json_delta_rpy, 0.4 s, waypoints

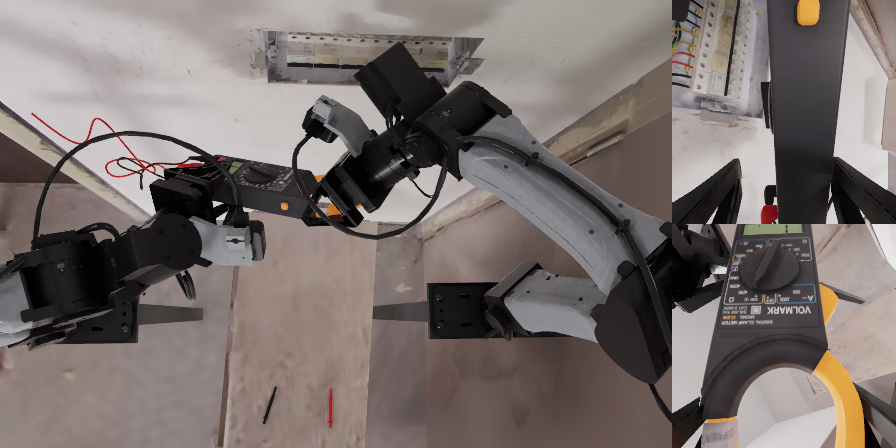R 137 -48 136, -31 62 -72, 62 -44 -65, 78. L 152 76 130, 62 -53 -58, -72 -10 -69, 59. Camera -2 3 918, 14 -8 -99, -1 -100 8

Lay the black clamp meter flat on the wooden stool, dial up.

{"right": {"position": {"x": -0.2, "y": 2.3, "z": -0.3}, "rotation": {"roll": 0.4, "pitch": 0.0, "yaw": 0.5}, "grip": 0.39}, "left": {"position": {"x": -18.9, "y": 19.1, "z": 12.2}, "rotation": {"roll": 1.3, "pitch": 0.5, "yaw": -0.1}}}
